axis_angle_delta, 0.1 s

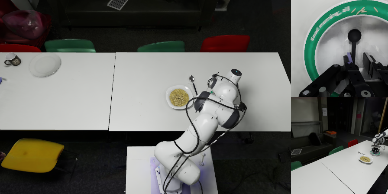R 514 -425 25, -10 3 -100, 99 14 -9, 25. Camera -123 156 1364, 45 0 -89, -1 -100 0

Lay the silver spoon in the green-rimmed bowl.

position: 0.1 0.1 0.2; rotation: 0.67 -0.70 -0.23 0.5; gripper: 2.4
